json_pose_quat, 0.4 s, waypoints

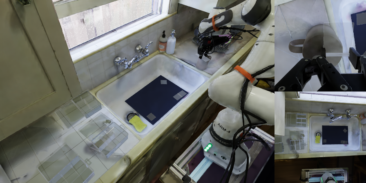R 427 -512 112, 0 1 -100, 22 98 1, 46. Camera -49 565 868, 51 -46 -73, -67 -74 0
{"arm": {"position": [0.427, -0.512, 0.112], "rotation": [0.002, -0.111, -0.994, -0.003], "gripper": 0.046}}

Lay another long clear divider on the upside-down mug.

{"arm": {"rotation": [0.002, -0.110, -0.994, -0.003], "gripper": 0.061}}
